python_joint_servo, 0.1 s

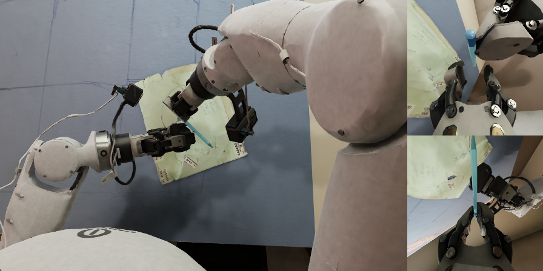R joints 38 -82 -67 -96 -132 33 -11, 362 8 150, -16 64 -76, -79 38 49, 6. L joints 93 -77 -75 -109 15 -6 -60, 312 -11 120, 24 -92 -31, -26 -36 89, 41. Camera 149 -197 861, 22 20 -96, 4 -98 -19
right.servo_j([0.665, -1.430, -1.171, -1.681, -2.301, 0.571, -0.199])
right.gripper.move(0.006)
left.servo_j([1.631, -1.348, -1.301, -1.897, 0.263, -0.109, -1.043])
left.gripper.move(0.041)

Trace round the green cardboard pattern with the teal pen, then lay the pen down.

right.gripper.move(0.000)
left.servo_j([1.619, -1.363, -1.284, -1.881, 0.277, -0.100, -1.036])
left.gripper.move(0.024)
